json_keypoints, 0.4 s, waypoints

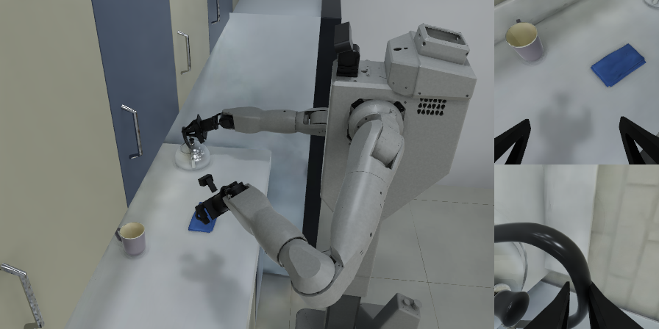R 768 -473 159, 93 11 -36, 35 10 93, 17. L 508 158 248, 57 -41 -71, -58 -81 0, 88. Base. Camera 164 1419 1325, 14 -81 -56, -99 -16 0
{"right": {"points": [656.8, -486.6, 202.2, 761.3, -475.4, 141.5, 774.3, -471.6, 175.9]}, "left": {"points": [438.9, 208.0, 333.4, 476.3, 114.4, 248.7, 539.2, 202.5, 248.3]}, "base": [0.0, 0.0, 0.000]}

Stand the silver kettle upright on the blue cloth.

{"right": {"points": [652.1, -475.4, 224.4, 757.0, -461.9, 166.9, 764.9, -459.8, 185.2]}, "left": {"points": [438.9, 207.9, 333.4, 475.8, 113.7, 248.6, 539.7, 203.3, 248.3]}}
